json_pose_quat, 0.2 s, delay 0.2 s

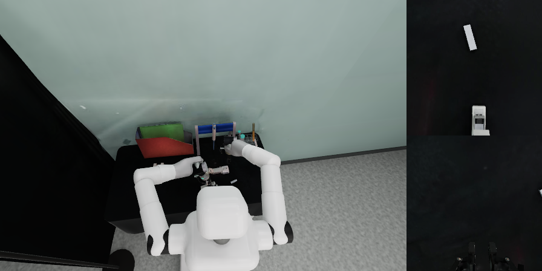R 536 -161 82, -1 -7 -100, -98 22 -1, 18. L 383 -14 60, 1 -29 -96, -100 -7 1, 20. Camera -119 52 1247, 62 -3 -79, -7 -100 -2
{"right": {"position": [0.536, -0.161, 0.082], "rotation": [0.025, 0.626, -0.779, 0.025], "gripper": 0.018}, "left": {"position": [0.383, -0.014, 0.060], "rotation": [0.102, 0.724, -0.674, 0.104], "gripper": 0.020}}

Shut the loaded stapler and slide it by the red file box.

{"left": {"position": [0.384, -0.023, 0.050], "rotation": [0.044, 0.729, -0.681, 0.042], "gripper": 0.000}}
